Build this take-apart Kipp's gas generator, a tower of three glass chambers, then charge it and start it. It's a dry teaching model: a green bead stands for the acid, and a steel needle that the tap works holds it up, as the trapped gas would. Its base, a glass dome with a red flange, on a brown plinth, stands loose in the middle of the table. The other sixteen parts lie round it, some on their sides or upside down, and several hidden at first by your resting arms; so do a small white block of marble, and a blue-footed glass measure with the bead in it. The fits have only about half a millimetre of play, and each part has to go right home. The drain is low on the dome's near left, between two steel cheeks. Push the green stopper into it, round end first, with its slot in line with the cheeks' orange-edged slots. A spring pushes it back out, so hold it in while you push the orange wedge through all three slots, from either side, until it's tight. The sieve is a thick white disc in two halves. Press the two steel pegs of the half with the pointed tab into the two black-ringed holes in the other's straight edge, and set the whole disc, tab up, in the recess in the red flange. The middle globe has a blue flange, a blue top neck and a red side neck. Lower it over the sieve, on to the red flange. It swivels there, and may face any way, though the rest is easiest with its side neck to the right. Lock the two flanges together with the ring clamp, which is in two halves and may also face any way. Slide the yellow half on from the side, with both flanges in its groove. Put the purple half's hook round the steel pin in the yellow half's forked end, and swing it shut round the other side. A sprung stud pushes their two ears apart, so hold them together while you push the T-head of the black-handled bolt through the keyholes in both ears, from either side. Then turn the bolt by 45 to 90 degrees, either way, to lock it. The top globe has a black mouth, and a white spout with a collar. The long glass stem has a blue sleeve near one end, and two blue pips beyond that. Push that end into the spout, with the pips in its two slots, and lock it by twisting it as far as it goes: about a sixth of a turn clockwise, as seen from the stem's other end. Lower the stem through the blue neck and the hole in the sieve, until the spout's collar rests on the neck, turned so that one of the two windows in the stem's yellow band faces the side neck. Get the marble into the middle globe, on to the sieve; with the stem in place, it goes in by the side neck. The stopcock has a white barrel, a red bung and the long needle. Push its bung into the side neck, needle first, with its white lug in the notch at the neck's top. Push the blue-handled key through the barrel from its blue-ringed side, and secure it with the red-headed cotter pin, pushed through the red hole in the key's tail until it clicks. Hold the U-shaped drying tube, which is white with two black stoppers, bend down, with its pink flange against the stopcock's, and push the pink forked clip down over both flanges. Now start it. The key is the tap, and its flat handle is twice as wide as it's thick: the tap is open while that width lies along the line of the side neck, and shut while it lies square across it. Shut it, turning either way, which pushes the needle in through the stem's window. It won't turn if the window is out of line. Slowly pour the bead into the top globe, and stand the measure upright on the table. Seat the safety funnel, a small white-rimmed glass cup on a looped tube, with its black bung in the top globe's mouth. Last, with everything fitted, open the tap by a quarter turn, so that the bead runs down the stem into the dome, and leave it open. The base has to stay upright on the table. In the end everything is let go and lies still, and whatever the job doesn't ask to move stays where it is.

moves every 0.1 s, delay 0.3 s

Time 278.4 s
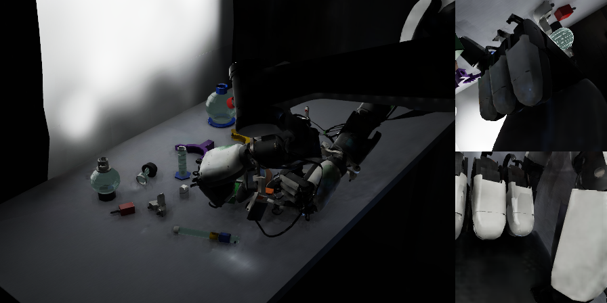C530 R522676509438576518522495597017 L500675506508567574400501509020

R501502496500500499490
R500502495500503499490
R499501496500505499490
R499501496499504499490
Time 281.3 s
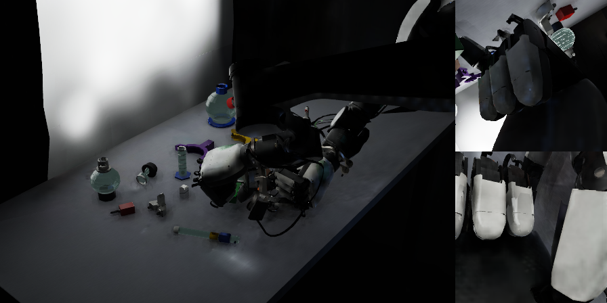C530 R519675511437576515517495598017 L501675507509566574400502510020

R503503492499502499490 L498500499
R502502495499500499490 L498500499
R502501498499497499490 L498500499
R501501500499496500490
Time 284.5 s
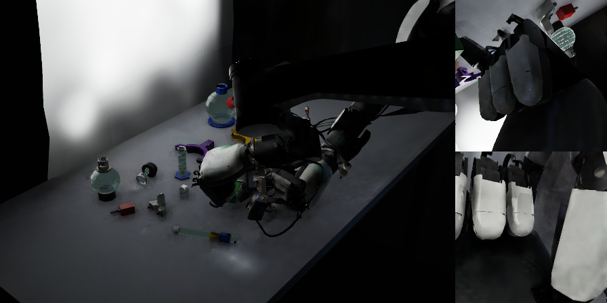C530 R517675511437576517520494598017 L501675507508566575400502510020

R496499502
R496499502
R497499502
R497499502
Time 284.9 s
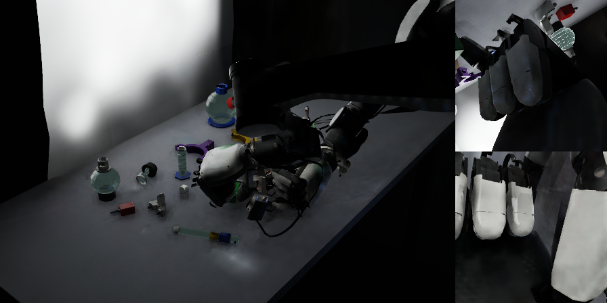C530 R517675511437576516519495598017 L501675507508566575400502509020

R498500502
R498500502
R498500502
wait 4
R499500502500497500490
R498500503500495500490
R499501500500499501490
R500502496500503500490 L502500501
R500503495500505499490 L502500501
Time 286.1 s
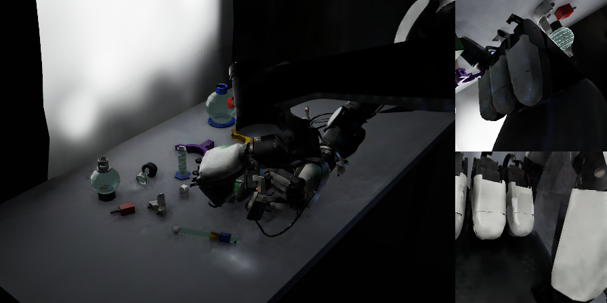C530 R516675512437576514515495599017 L500675506508566574400501509020

R499502495500505499490 L503500501
R499501499500502499490 L502500501
R498499503500499499490 L502500501
R497499505500498500490 L503500502
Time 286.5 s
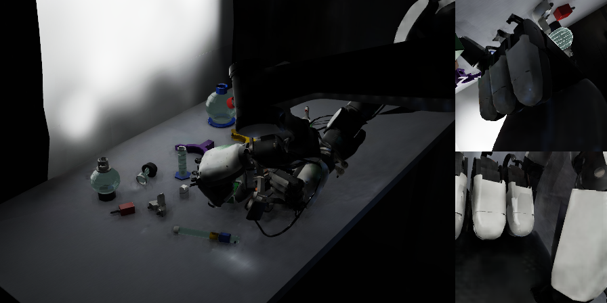C530 R516676511437576517520495598017 L500675506507567574400501509020

R498499505 L503500502
R498499503 L503501501
R498499502 L503501501
R498499502 L503500501
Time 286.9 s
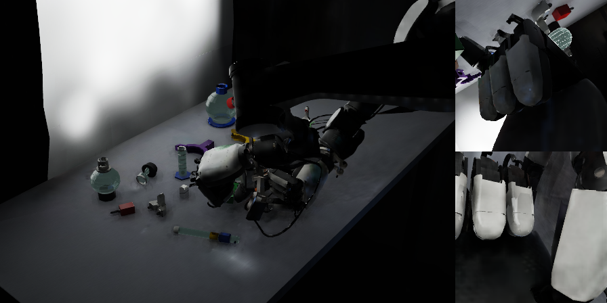C530 R516676511437576515518495598017 L500675506507567574400501508020

R498499502 L503500501
R499499502 L503501501
R498499502 L502501501
R498499501 L502500501
R498499501 L502500501
R498499502 L502500501
R498499502 L502500501
R498499502 L502501501
R499499502 L502501500
R498499503500498501490 L502501501
R497500504500496500490 L502500501
R497501501501499500490 L502500501
R497502499501503501490 L502501501
R497502499501506500490 L502501500
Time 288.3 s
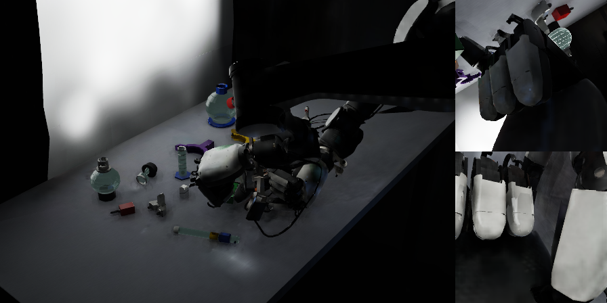C530 R516676511437577513515496599017 L500675506507567574400501508020

R496502500501507499490 L503501500
R496500503501503499490 L503501501
R495499507500500499490 L503501501
R495498509501499500490 L504501502
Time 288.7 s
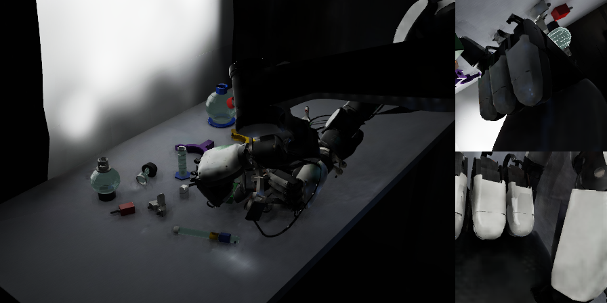C530 R515676510437576516519495598017 L499675506506567574400500509020

R495499508 L504501502
R495499506 L504501502
R496499506 L504501502
R496499506 L505501502
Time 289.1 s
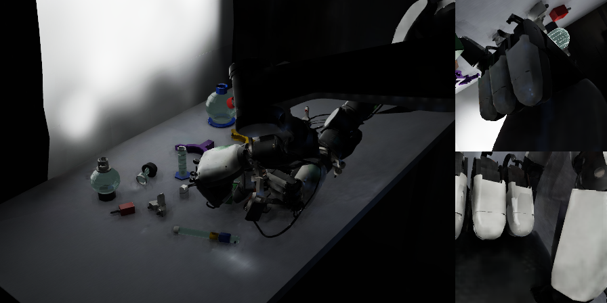C530 R515676510437577514517496598017 L499675505506567574400500508020

R496499506 L504501502
R496499506 L504501502
R496499505 L504501503
R496499505 L504501503
R496499505 L505501502
R496499505 L504501502
R496499505 L504501502
R496499505 L504501503
R496499506 L504501503
R501500504 L504501502
R506502503 L504501502
R506502502501501500524 L504501502
R504502502500500499524 L504501502
R503502502500500499520 L503501502
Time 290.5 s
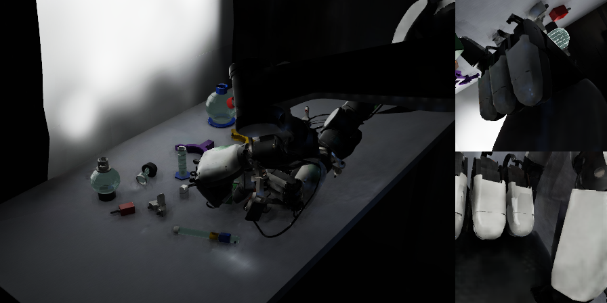C530 R515676510437576515518495598017 L499675505506567574400500508020

R505501498500499500511
R506501493499498500508 L494500499
R507502492499497499506 L493499498
R505502494499498500505 L493499498
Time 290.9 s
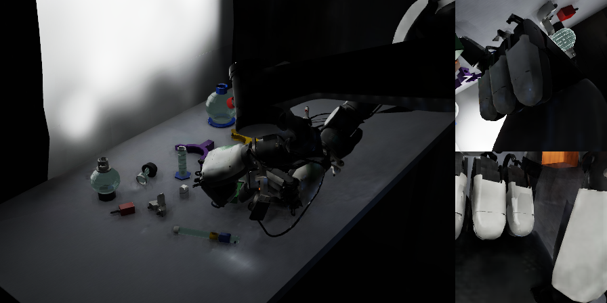C530 R514676513438576518521494598029 L502675507509566574401503510020

R503500496499499500505 L493499499
R503501497499500499505 L494499499
R502500498 L496499499
R501501500 L496499498
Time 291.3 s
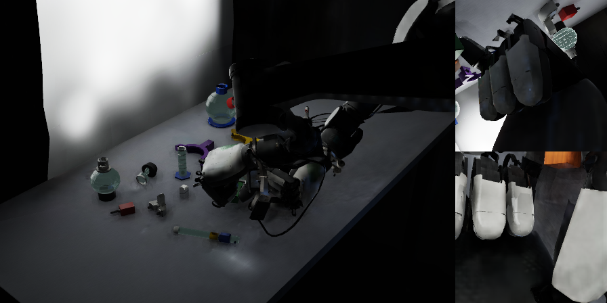C530 R515676513437576518520494598031 L502675507509566574401503510020

R508498497 L496499499500499501524
R516494492 L496499499500499501524
R524492487 L497500499500499501517
R527491486 L495498496499498502512
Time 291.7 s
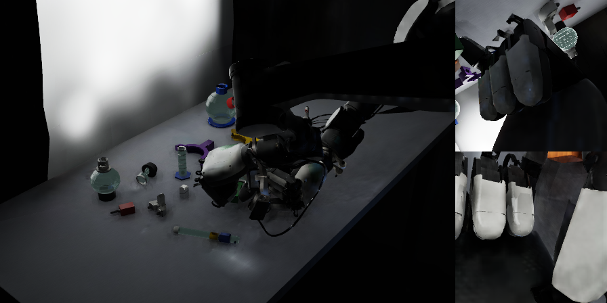C530 R516675512437576518520494598032 L502675507510566574401503510020

R520494490 L494497496499498502508
R510498495 L495490494500499501506
R502500501 L497484493500500500505
R500501503 L498484493500500500505
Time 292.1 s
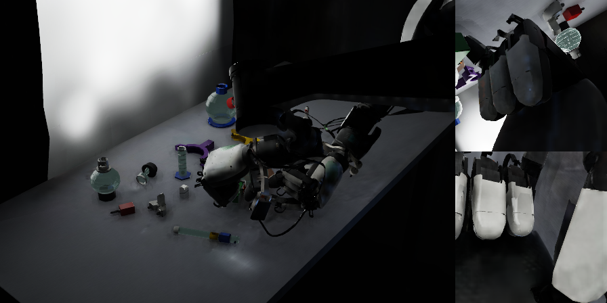C530 R524672506437576516519495598032 L503676507510566574401504511033

L498485494501500500505
L499488494
L499489494
L499490495
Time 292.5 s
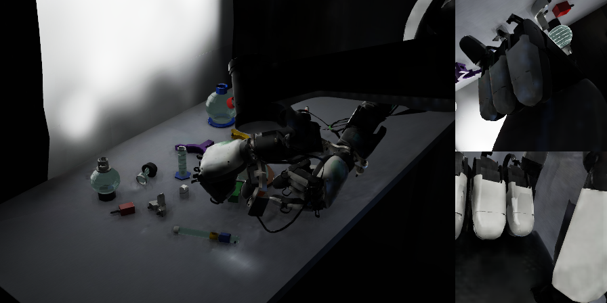C530 R525672506437576516519495598032 L502671505510566574401503510034

L500491496
L500492497
L500492496
L500494497
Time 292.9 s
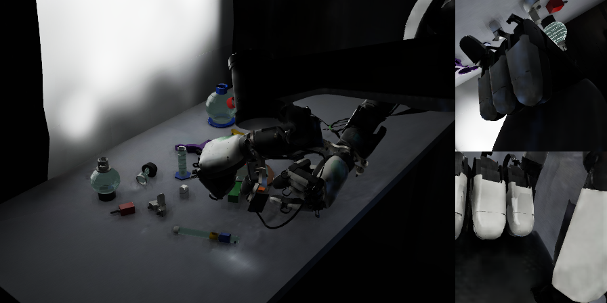C530 R525672506437576516519495598032 L501668503510566574401503510034

L500496498
L500498499
hold
hold
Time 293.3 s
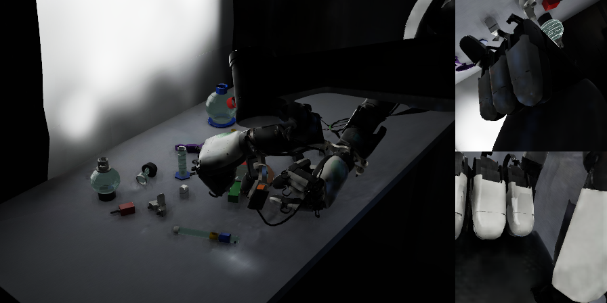C530 R525672506437576516519495598032 L501666502510566574401503510034

hold
L496498498497502502500
L491498495494504503500
L484496491491507504496
L478494488488509505500
L473492487487510506500
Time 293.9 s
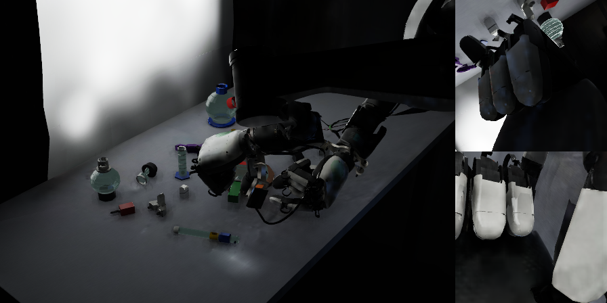C530 R525672506437576516519495598032 L500665501511570571401502513034

L472491487488509506500
L475492487489508505500
L479493489490507504500
L483494491492506504500
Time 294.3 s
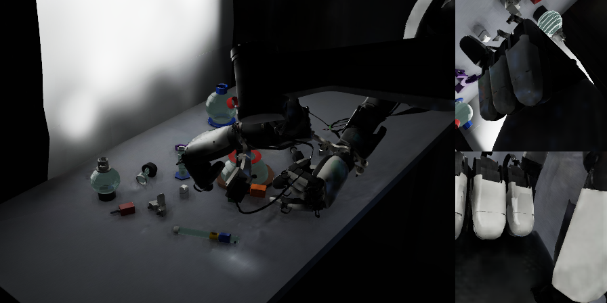C530 R525672506437576516519495598032 L493663496516583554404499529034

L489496495497503502500
L491498496497502501500
L491498495496503502500
L490497496497502502500
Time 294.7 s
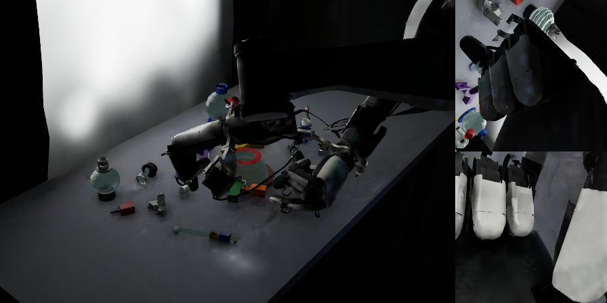C530 R525672506437576516519495598032 L487661493516589543407499537034

L491497495496502502500
L491497496496503502500
L492497496497503502500
L493498497497502502500
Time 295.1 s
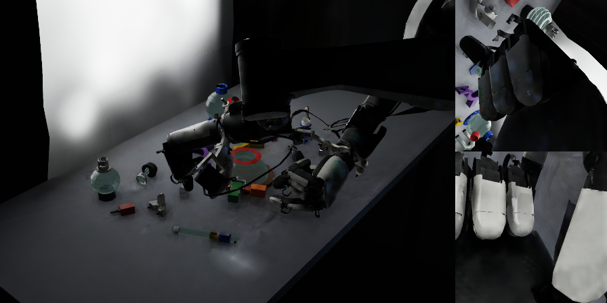C530 R525672506437576516519495598032 L484661491516592537409499541034

L494498497
L497499500
hold
hold
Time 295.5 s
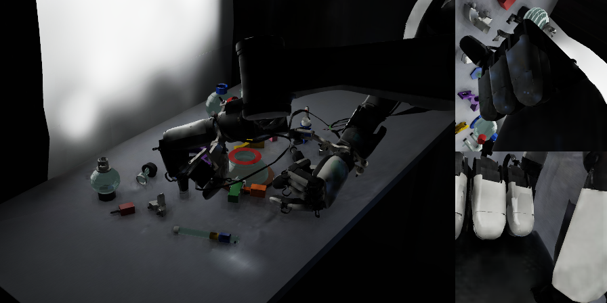C530 R525672506437576516519495598032 L482660490515593533410499544034

hold
hold
hold
hold
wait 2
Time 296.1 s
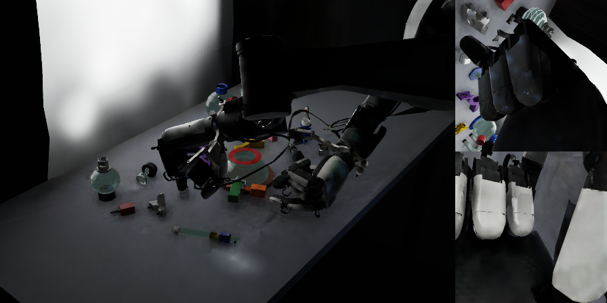C530 R525672506437576516519495598032 L482660490514593533410498544034

L494504505502503499500
L488508511504506499500
L478512515505509499500
L473515516506510498500
L474514514505509498500
L475514509502508498500
L479515508502508497500
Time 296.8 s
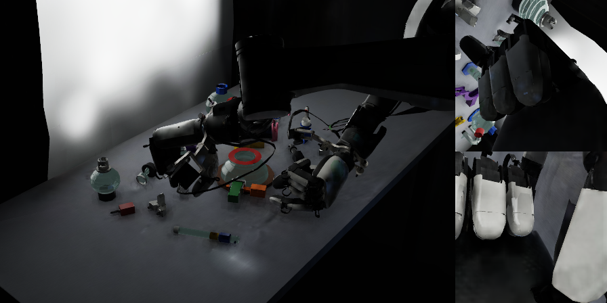C530 R525672506437576516519495598032 L475663497520590539416495554034

L482514507502507497500
L488510502500504499500
L492510501499503499500
L496511503500503498500
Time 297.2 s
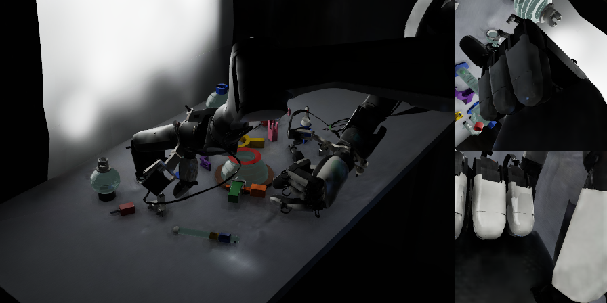C530 R525672506437576516519495598032 L467667501528587541422495563034

L497512503500503498500
L498511501499503499500
L499510501
L501509502
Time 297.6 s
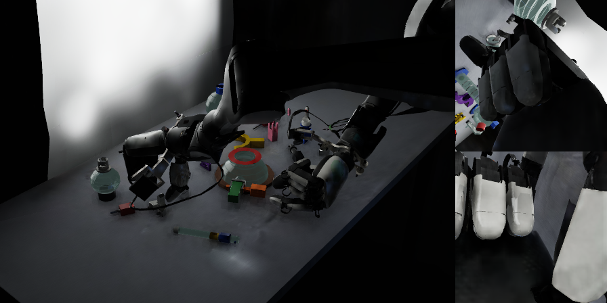C530 R525672506437576516519495598032 L464670503530586540425496566034

L503509503
L503509503
L502506502500501499467
L501503500500500499467
